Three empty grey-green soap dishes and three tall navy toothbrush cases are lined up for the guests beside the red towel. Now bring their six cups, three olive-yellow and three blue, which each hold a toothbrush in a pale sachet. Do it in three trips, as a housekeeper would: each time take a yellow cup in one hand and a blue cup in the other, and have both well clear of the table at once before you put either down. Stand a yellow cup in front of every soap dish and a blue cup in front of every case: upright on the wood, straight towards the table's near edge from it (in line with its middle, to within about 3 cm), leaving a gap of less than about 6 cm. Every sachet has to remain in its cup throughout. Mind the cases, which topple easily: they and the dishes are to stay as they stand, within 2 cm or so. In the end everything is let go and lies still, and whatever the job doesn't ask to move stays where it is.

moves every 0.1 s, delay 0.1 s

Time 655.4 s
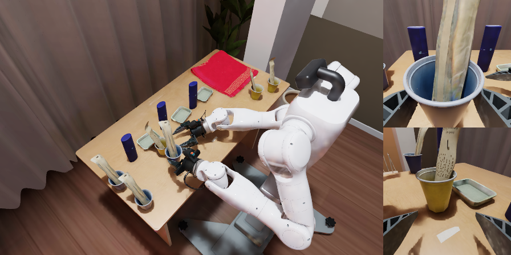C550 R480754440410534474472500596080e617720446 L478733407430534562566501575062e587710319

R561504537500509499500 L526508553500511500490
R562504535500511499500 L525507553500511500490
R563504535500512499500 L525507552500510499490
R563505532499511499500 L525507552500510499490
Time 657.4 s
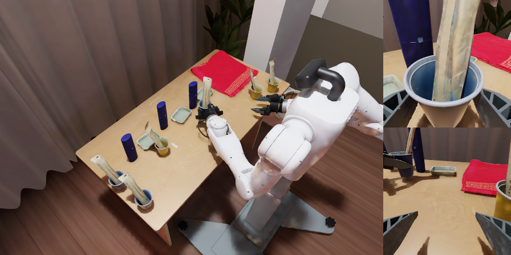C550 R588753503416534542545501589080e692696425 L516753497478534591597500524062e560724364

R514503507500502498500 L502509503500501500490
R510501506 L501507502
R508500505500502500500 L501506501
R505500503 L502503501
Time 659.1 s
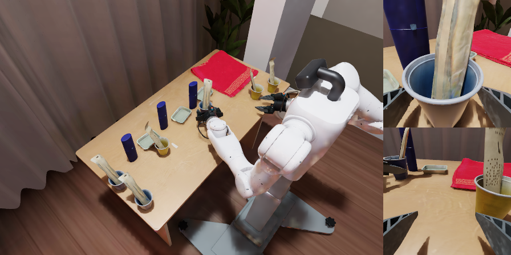C550 R593754506418535545549501587080e693693425 L517757498479534591597500523080e560723366

hold
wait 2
R504500502 L500499488500499500500
R508500503500502500500 L502498475500498500500
R512500505501503499500 L496501456500492500500
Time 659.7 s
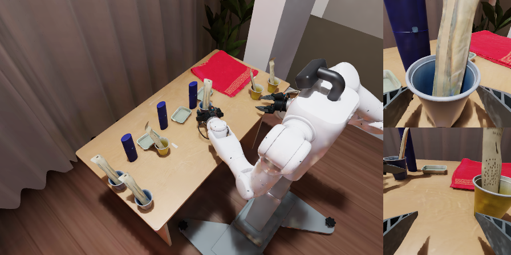C550 R594754506418534546549501587080e693693425 L517756495478534591597500524081e562724362

R514500506500503500500 L490501444500486500500
R516500508500503500500 L484502437499482499500
R519501509500504499500 L481501436499480499500
R522500512500504500500 L478501436500479499500
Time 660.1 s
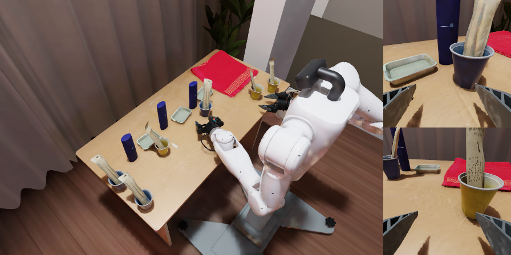C550 R600754509420534550553500585080e694692423 L512756473459534585590500544081e572723348

R523500513500505500500 L477501437500478499500
R524501515500505499500 L476501438500477499500
R524500515500505500500 L476500439500477500500
R524500515501505500500 L475501438499476499500
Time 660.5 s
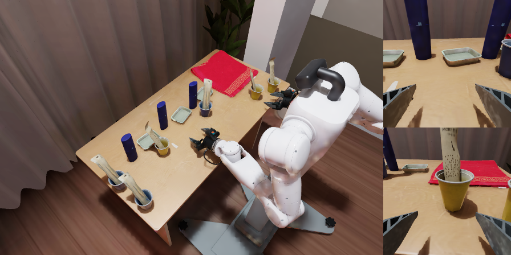C550 R610753515424534555559501581080e695690422 L502755447434534567571500570081e586719338

R524500515500505499500 L474501439500476499500
R523500514500505499500 L474500439500476500500
R522500514500504499500 L474500438500477500500
R521500513500504500500 L474499439500477499500
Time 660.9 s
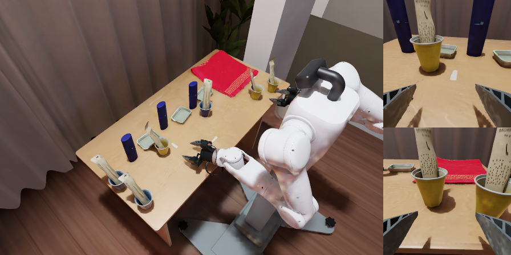C550 R619753521429534561565500576080e695689422 L491755422415534540543500590081e596716338

R520499513500504500500 L473500438500476499500
R518500511500503500500 L473499439500476500500
R516500510500503500500 L473499439500476500500
R514500509500503499500 L474498442501477500500
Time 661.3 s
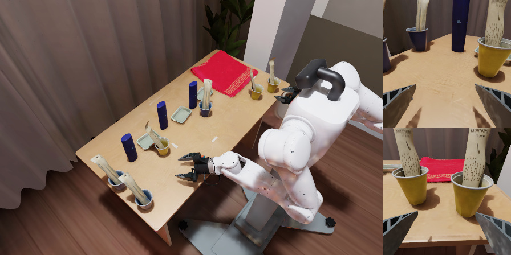C550 R627753526432534565569500572080e696689422 L480755396407535509510501600081e601715342

R513499509501502499500 L474498444501477500500
R512499508500502500500 L478498452500480500500
R510499507 L480498459500483501500e485508509
R508500505500501500500 L485499468500487500500e485507503
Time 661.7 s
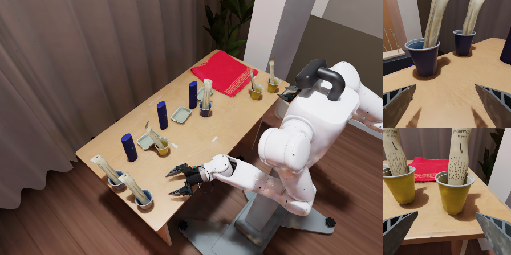C550 R633753530434534567572500570080e696689422 L471754374408535480479500598081e599717349

R507500505 L487498476500491500500
R503499503 L493499488500495500500
R500499502 L497500496
hold
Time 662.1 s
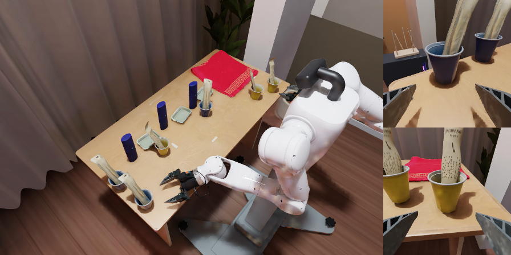C550 R635753531435535568573500569080e696689423 L467754366411535470468500595081e595719350

hold
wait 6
R492504508 L489503495
R484507517 L477506491
R477507523 L469506488
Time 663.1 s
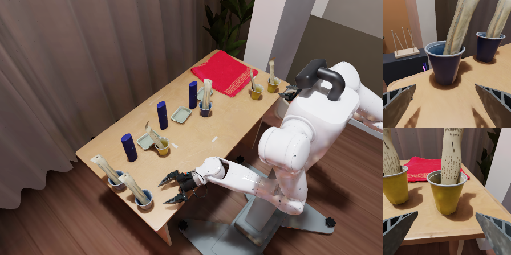C550 R633754534435534568572500569080e695690425 L464755364411535470468501595081e592720350

R475506526 L466505488500500501500
R475503525 L466503489
R476501524 L467501490
R482501518 L475499493
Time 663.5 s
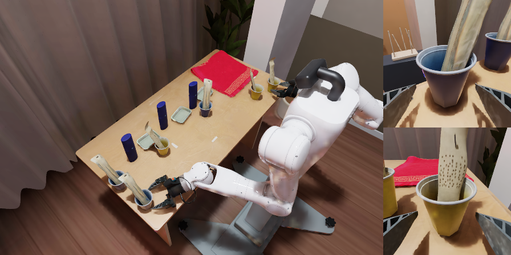C550 R624756543435535568572500569080e692696434 L451757360411534470468501595081e582723350

R487500513 L482499495
R494501507 L491500498
R497500502 L497500500
hold
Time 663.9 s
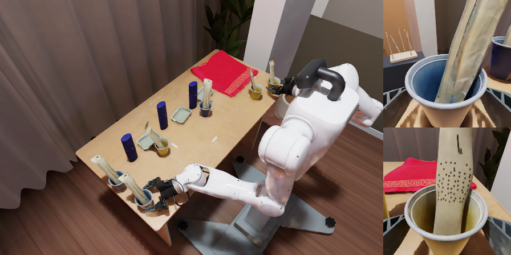C550 R620756548435534568572500569080e690699438 L445757357411534469468501595081e576724350

hold
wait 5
R500501500500501500468 L500500500501500500468
R500501500500501500468 L500500500500500500468
R500500500500500500481 L500499499500500501481
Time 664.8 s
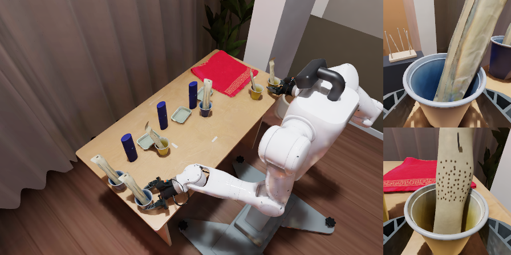C550 R620756548436534568573500569063e690699438 L445757358411534470468500595065e576724350

R500499501500500500491 L500499499500500501488
R500499501500500500491 L500501500500500500488
R500500501501500500491 L500501500500500500488
R500490499 L501490503500501500490
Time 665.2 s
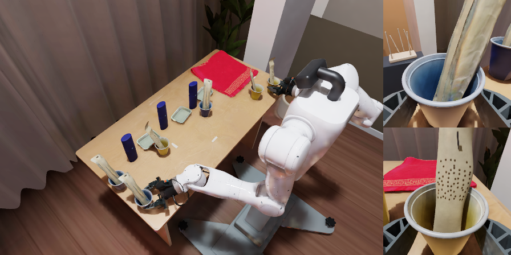C550 R619756548435534568573500569058e690698438 L445757358411534470468500595062e576724350

R499482496 L503479507500502500490
R496471490 L508469519500506500490
R494466483 L512466530500509500490
R490465477 L515465537501510501490
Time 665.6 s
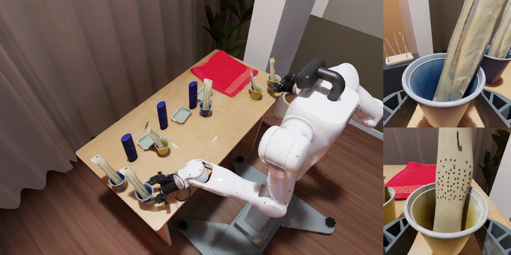C550 R618748545435534568573500569058e692696435 L447748363410535475474501596062e579723349

R488466475 L516466541501511501490
R487471476 L515472538500511501490
R487475479 L514476534500510501490
R488482482 L512483527500508500490
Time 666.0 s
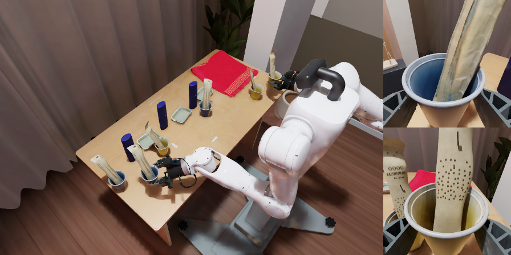C550 R613735536435534568573499569058e695691427 L453736379407534489488500599062e582723348

R488486485 L509487523500507500490
R493493492 L505493512500504500490
R498498497 L502497504
hold
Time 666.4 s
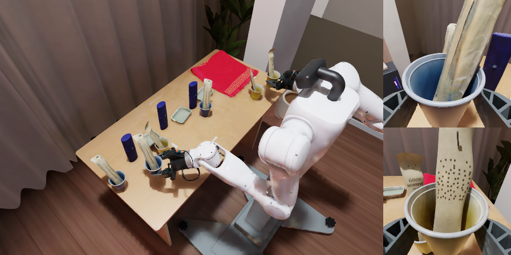C550 R609730531435534568572499569058e696689424 L456731386406534496496500600062e583722347

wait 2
R489495490 L506499515500504500490
R477490481 L512498530500509500490
R459490470 L519497547500514500490
R450492464 L523497556500517500490
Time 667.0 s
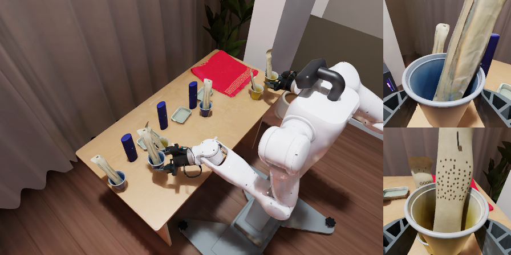C550 R603728526436534569573498568058e695691423 L459731394406534505505500600062e583722346

R441498466 L525497561500518500490
R439505472 L525497561500518500490
R435511484499498502490 L523499563501519501490
R433516493499498502490 L522502563500519501490
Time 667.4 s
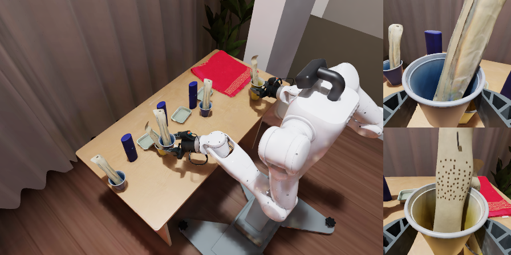C550 R581730514436535569573498568058e687700425 L469730419411534529531500595062e581722345

R434519503 L517512559500519500490
R434521508 L513519557500519500490
R439523510 L506528548499517501490
R444523510 L502533544500515501490
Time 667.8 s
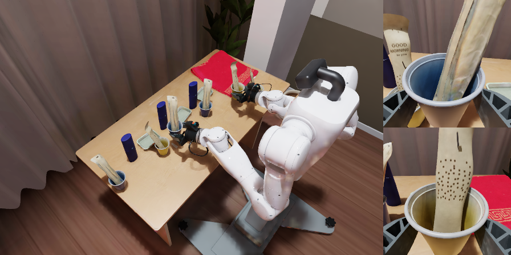C550 R556740515435535568572499569058e669715434 L476736443422534552555500583062e572723346

R455522508 L497534532500512500490
R464520507 L495531523500510500490
R477520504 L494525513499506500490
R485519503 L496521508499503500490
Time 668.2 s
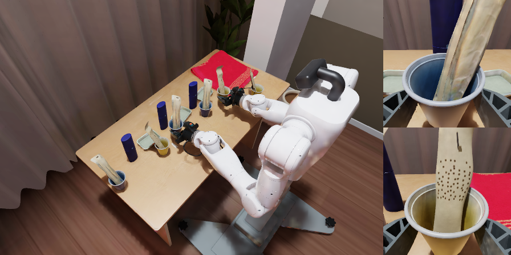C550 R540749517435534568572500569058e654721439 L476749456432534565569500573062e564723348

R492516501 L498515505
R495512500 L499513502
R497509500 L499509501
R498508500 L499506502
